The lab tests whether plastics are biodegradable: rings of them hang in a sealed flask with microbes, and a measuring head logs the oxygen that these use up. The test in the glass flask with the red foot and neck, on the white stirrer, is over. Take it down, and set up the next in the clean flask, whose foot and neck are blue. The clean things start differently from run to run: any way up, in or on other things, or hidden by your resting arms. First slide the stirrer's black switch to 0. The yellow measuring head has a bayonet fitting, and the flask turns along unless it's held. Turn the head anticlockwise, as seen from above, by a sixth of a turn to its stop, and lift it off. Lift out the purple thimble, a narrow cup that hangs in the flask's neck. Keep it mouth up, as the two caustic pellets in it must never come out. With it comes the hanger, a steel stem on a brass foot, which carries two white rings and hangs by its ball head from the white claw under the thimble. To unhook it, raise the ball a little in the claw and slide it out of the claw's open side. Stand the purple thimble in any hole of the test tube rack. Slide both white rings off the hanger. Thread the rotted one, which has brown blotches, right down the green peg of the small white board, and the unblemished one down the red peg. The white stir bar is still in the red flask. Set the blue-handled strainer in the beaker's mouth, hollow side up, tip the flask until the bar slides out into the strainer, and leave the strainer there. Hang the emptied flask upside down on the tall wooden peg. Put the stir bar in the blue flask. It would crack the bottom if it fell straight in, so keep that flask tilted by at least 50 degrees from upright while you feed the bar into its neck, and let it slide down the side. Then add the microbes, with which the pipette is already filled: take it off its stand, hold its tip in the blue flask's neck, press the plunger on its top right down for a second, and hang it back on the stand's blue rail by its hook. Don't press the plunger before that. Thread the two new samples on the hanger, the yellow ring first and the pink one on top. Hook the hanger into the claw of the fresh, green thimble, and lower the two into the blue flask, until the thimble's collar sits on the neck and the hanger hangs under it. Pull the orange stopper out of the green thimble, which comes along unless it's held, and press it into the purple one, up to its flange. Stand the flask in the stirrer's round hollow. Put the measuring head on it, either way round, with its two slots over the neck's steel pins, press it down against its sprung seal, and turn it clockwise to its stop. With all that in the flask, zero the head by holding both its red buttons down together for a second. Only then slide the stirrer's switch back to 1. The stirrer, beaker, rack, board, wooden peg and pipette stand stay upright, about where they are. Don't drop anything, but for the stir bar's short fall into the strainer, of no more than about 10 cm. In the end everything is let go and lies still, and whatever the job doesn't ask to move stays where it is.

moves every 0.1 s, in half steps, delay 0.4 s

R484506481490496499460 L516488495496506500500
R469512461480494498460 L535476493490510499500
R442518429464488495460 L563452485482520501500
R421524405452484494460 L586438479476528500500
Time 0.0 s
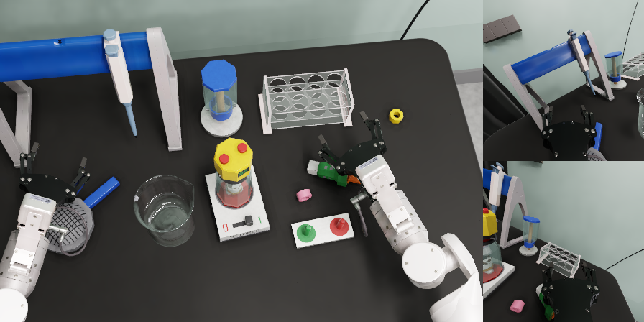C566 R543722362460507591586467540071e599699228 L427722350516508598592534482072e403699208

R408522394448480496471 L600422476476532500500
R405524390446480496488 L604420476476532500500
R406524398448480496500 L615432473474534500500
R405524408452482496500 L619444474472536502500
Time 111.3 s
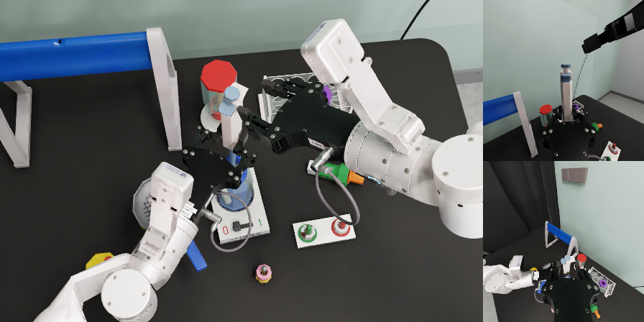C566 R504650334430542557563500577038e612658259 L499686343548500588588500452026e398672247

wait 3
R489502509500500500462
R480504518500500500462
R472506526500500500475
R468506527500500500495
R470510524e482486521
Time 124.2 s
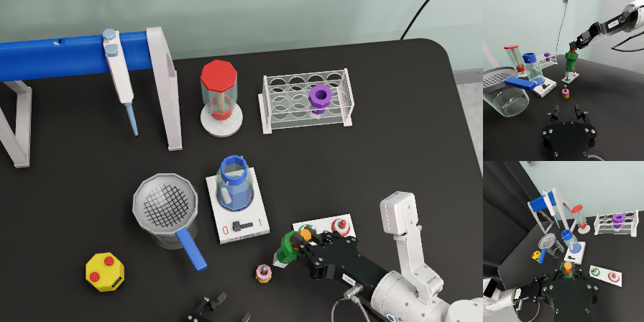C566 R520709309430539559571536561016e624672215 L499740291561529574577500437043e390684222

R469518467522468478490
R479534486513482489490
R490544505502494498490
R496532506
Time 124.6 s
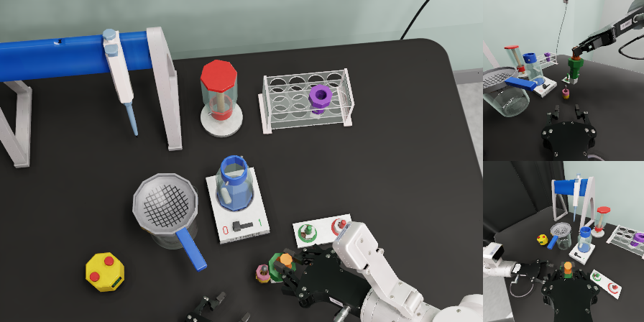C566 R514710300424545547556507583016e625670218 L498740291560529574577500437043e390684222

R496508502
R496498498
hold
hold
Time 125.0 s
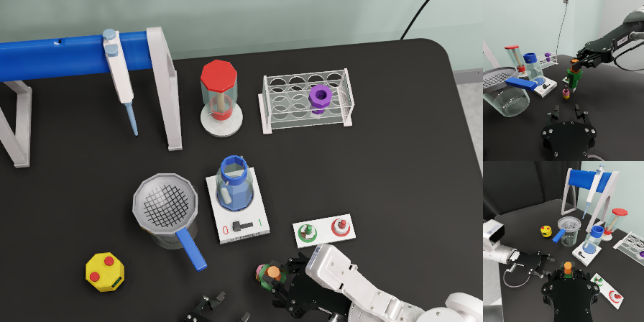C566 R511717299423547543549500587016e624673220 L498740291560529574578500437043e390684222

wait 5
R500500504496502498490
R497500508492502497490
R495498512492504497490
R495498514492504497490
R495498516
R496498520
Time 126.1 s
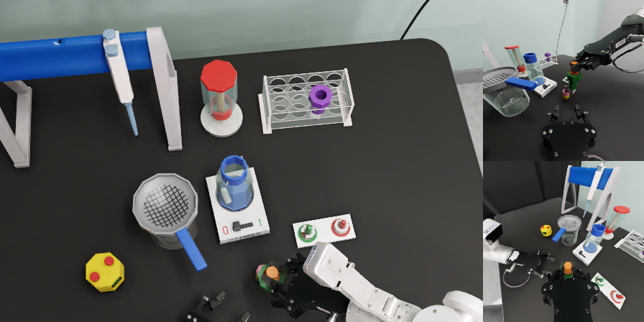C566 R510717299424549542549502587016e623674221 L498740291560529574578500437043e390684222

R497502518
R497502518
R497502518
R499500518
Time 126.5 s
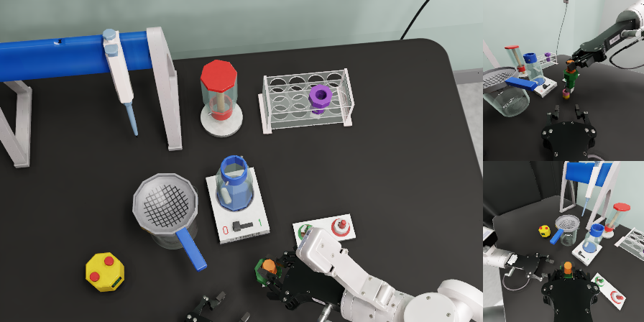C566 R509717302425551542551504586017e621677223 L498740291560529574578500437043e390684222

R499500512
R500502506
R502498500
R502492498
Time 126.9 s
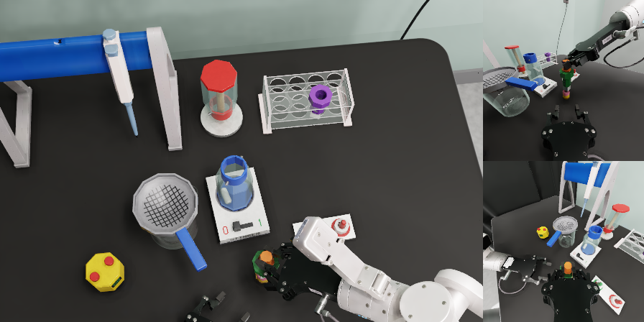C566 R509717305425551542551505586017e619679225 L498740291560529574578500437043e390684222

R502488498
R502486500
R504490502
R504496504
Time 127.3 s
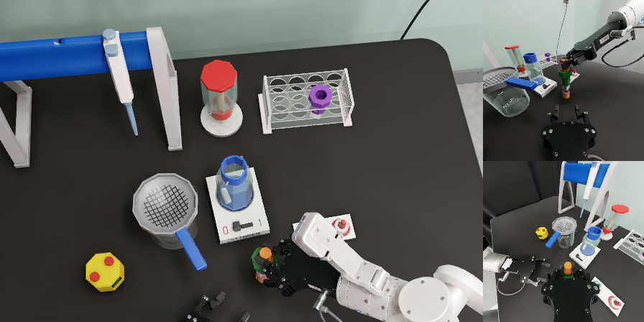C566 R508716305425551541551505586017e619679226 L498740291560529574578500437043e390684222

R502498504
R502498504
hold
hold
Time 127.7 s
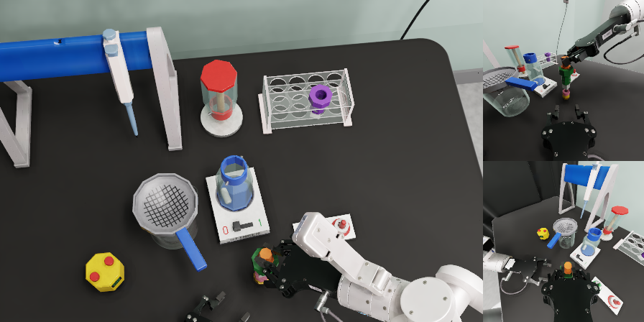C566 R509715305425551541551505586017e619679226 L498740291560529574578500437043e390684222

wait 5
R500488500 L502476500500500500513
R500476500 L502454500500500500513
R498446504 L502408504502500498509
R497426510 L500380504
R490400529504504500490 L495372536504502496500
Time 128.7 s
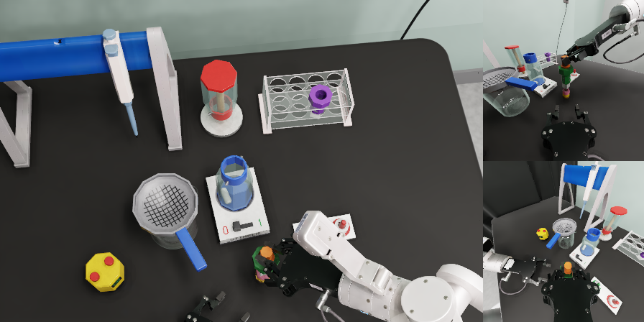C566 R509714306425552542551505586017e619679226 L498739291560530574578500437047e389682222

R486388543504508500490 L489382565506504495500
R477374558504508502490 L475422604512504495500
R474374568504508502490 L470458626513504493500
R469390580506510504490 L463488635510500495500e516508527
